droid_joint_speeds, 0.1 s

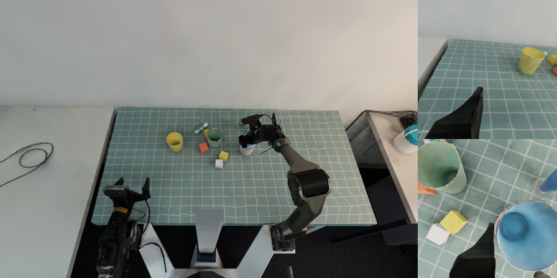R joints 13 96 -65 9 37 -18, 390 -188 117, 39 17 -91, 40 -92 0, 75. L joints -1 -1 0 -7 22 -1, 174 280 152, 94 -9 -32, -6 -99 11, 100. Camera -143 -9 1022, 51 0 -86, 1 -100 0

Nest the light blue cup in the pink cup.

[0.00, 0.05, 0.07, 0.03, -0.12, -0.03, 0.36, 0.00, 0.00, 0.00, 0.00, 0.00, 0.00, 0.00]
